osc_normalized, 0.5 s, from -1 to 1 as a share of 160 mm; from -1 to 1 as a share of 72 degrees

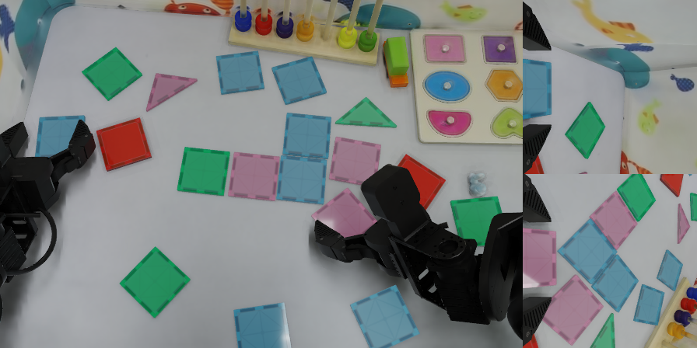R 381 -60 25, 46 43 -78, 69 -73 1, 88. L 470 408 28, 84 13 -52, 15 -99 -1, 87. Camera 159 41 752, 34 4 -94, 10 -99 0

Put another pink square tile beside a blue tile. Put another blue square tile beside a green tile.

[-0.006, 0.003, -0.043, 0.000, 0.003, 0.001, -0.20, -0.004, -0.002, -0.043, -0.005, 0.001, 0.005, -0.20]
